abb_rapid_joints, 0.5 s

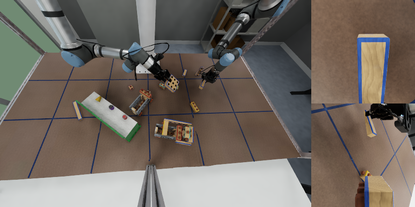R joints 23 -45 91 -42 96 -64, 418 146 244, 28 73 -62, 40 50 77, 44. L joints -42 -74 -112 -115 -124 -17, 292 557 69, -16 4 -99, -60 -80 7, 31. Camera 857 1 809, -41 7 -91, 6 100 5
T_ROB_R: MoveAbsJ [23.2,-44.9,90.6,-42.2,96.4,-64.4], vmax, fine, tool0;
T_ROB_R: g_MoveTo 43.8;
T_ROB_L: MoveAbsJ [-42.0,-73.8,-111.8,-114.7,-124.5,-17.3], vmax, fine, tool0;
T_ROB_L: g_MoveTo 31.1;

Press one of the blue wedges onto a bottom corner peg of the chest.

T_ROB_R: MoveAbsJ [23.8,-46.1,95.1,-48.7,98.2,-54.1], vmax, fine, tool0;
T_ROB_R: g_MoveTo 3.7;
T_ROB_L: MoveAbsJ [-43.5,-71.6,-112.2,-127.3,-128.3,-27.8], vmax, fine, tool0;
T_ROB_L: g_MoveTo 0.3;
